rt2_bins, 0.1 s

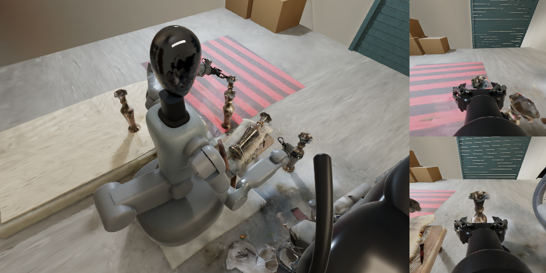R 713 -228 323, 86 13 -50, 14 -99 -1, 97. L 714 570 439, 86 -3 -50, -3 -100 0, 96. Camera -247 -588 1479, 35 53 -78, 84 -55 0

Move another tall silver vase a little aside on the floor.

0 128 128 128 128 128 128 0 128 128 128 128 128 128 1
